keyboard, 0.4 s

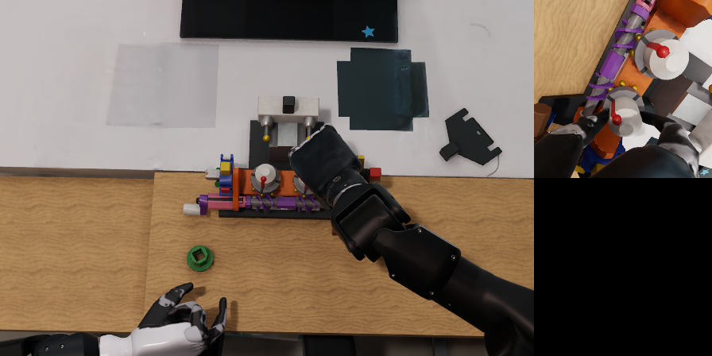R 64 1031 381, -2 99 14, -46 -14 88, 29, tips 10 91 163, 11 143 178, -5 100 117, -19 108 113, -38 117 111. L -90 1044 210, 35 31 88, 91 11 -40, 41, tips 10 99 159, 11 162 162, 26 112 111, 34 109 111, 57 108 108. Camera 1117, 0 94 35, 100 0 0

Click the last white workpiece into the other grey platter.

R> r1 x17 L> z6
